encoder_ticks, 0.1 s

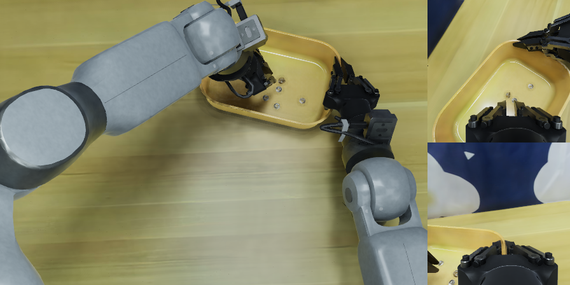R joints 117 -77 -156 91 24 -25 9, 608 -224 62, 87 5 -50, -1 -99 -12, 9. L joints -21 -89 100 -50 -84 24 23, 585 -105 56, 14 -43 -89, -94 -33 1, 16. Camera 162 15 1226, 25 -1 -97, -4 -100 0
3376,1176,270,3079,2319,1760,2149,9,1809,1038,3189,1484,1097,2321,2312,16

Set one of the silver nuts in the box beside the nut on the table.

3376,1176,270,3079,2319,1760,2149,7,1828,1028,3201,1525,1123,2272,2350,17
